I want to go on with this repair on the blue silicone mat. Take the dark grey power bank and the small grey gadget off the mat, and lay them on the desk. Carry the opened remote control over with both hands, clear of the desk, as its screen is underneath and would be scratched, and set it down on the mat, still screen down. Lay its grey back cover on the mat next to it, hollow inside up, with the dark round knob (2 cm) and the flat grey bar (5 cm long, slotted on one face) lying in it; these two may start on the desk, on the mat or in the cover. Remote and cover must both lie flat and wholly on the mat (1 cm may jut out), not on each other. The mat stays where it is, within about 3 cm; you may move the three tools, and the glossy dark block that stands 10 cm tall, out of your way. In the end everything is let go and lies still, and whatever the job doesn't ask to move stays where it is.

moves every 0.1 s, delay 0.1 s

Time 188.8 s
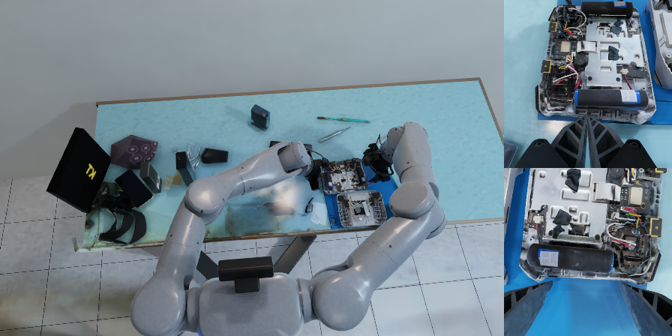C568 R603803364477597495478500598066e597705302 L562803361554584509515501401000e465726315

R506491501 L494492500
R503486500 L497485501
R501471501 L499468500500500499540
R503460501 L497457500500500500540
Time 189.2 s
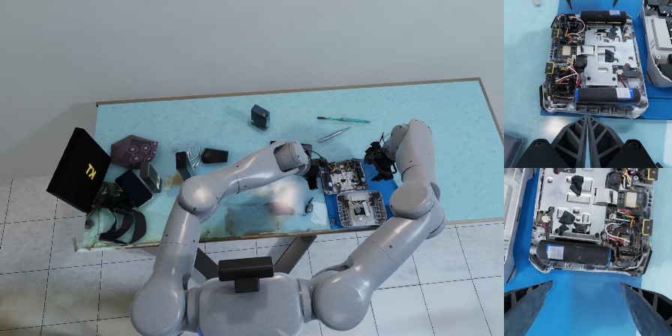C568 R605798364476597494477501597066e598704302 L560797360555583508515500401011e460723317

R508457504501500500516 L491453500501500500540
R512460505501500500516 L487455496501501499540
R511469505501501500510 L487466497500500499538
R508478504 L491476499500500500523
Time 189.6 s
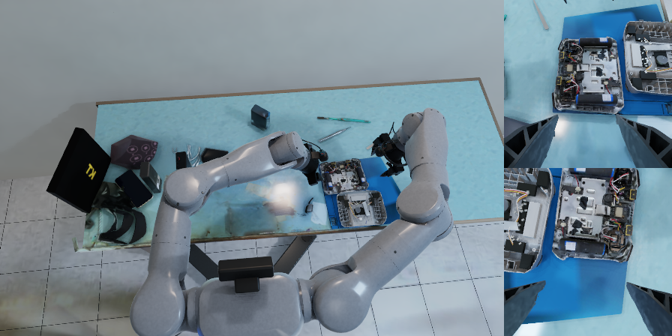C568 R609783365477597494478501598081e599699300 L556781359555583508515500401074e454716318

R503489502 L496489499500500500508
R500495502 L498495500
R499499501 Le499495500
Le500495500
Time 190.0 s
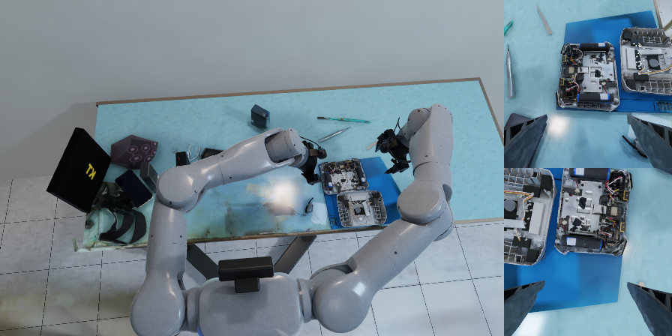C568 R609780366477597494478500598081e599699300 L555778358556583508515499401082e451713318

hold
hold
hold
hold
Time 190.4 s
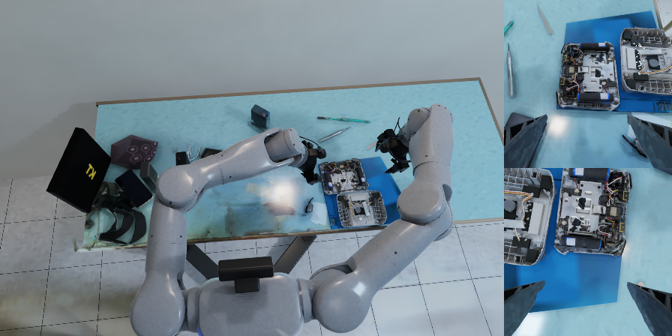C568 R609780366477597495478500598081e599699300 L555778359555583508515500401082e451712318

hold
hold
hold
hold
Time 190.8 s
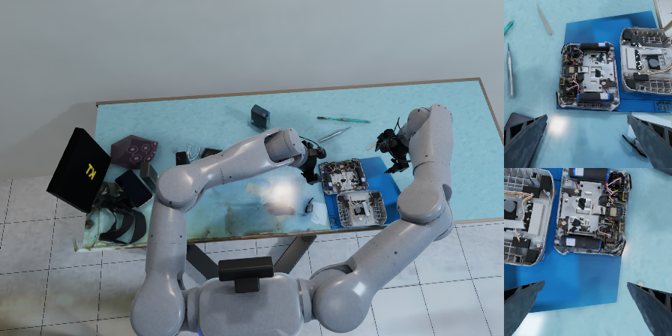C568 R609780366477597495478500598081e599699300 L555778359555583508515500401082e451712318

hold
hold
hold
hold
